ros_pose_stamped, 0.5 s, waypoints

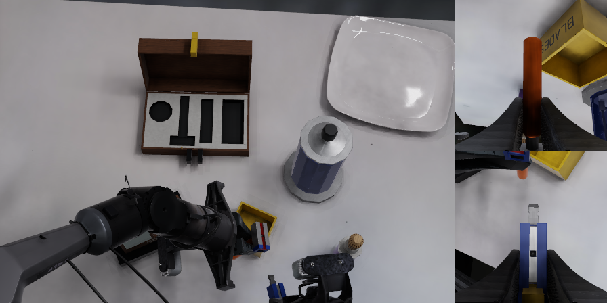R 127 -108 127, 26 50 -83, 22 -87 -45, 20. L 221 -49 100, 3 -61 -79, 98 18 -10, 14. Camera 8 -37 985, 38 3 -92, 8 -100 0
right_pose: {position: {x: 0.1270, y: -0.1082, z: 0.1272}, orientation: {x: -0.953, y: -0.074, z: -0.157, w: 0.248}}
right_gripper: {position: 0.0197}
left_pose: {position: {x: 0.2209, y: -0.0495, z: 0.1003}, orientation: {x: 0.594, y: 0.738, z: -0.239, w: 0.213}}
left_gripper: {position: 0.0140}

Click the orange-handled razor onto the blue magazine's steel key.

right_pose: {position: {x: 0.1310, y: -0.1079, z: 0.1252}, orientation: {x: -0.954, y: -0.072, z: -0.156, w: 0.245}}
right_gripper: {position: 0.0000}
left_pose: {position: {x: 0.2134, y: -0.0561, z: 0.0783}, orientation: {x: 0.538, y: 0.770, z: -0.253, w: 0.230}}
left_gripper: {position: 0.0000}
